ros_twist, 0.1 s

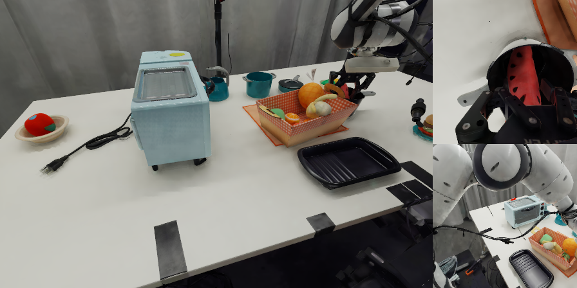R 645 -327 61, 9 -11 -99, 57 82 -4, 60. Camera 167 407 427, 72 -31 -62, -41 -91 -3

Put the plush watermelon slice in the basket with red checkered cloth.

twist: {linear: {x: 0.004, y: 0.002, z: -0.004}, angular: {x: 0.00, y: 0.00, z: 0.00}}
gripper: {position: 0.060}
